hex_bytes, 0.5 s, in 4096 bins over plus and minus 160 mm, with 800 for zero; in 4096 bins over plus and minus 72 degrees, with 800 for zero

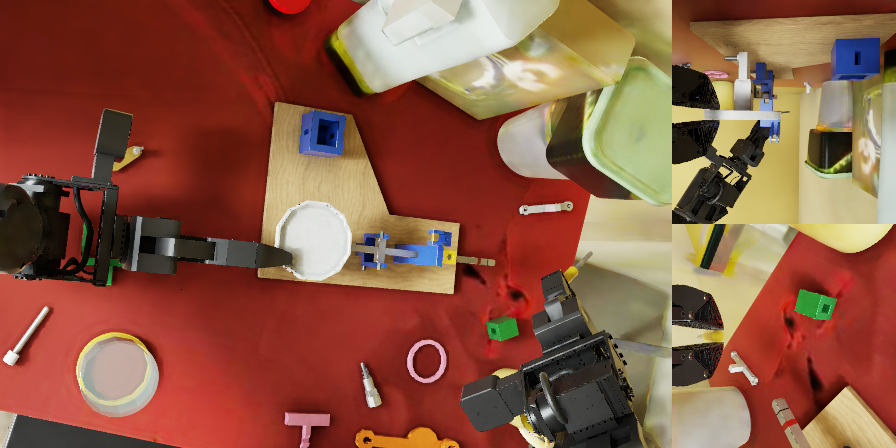R 614 771 -66, 52 77 38, -59 -1 81, 11. L 237 770 -27, 99 0 -10, 0 -100 0, 9. Camera 868, 37 93 1, 93 -37 0

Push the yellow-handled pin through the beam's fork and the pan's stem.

CF7ACB3F55E080165CFFF800800800800800800FFF
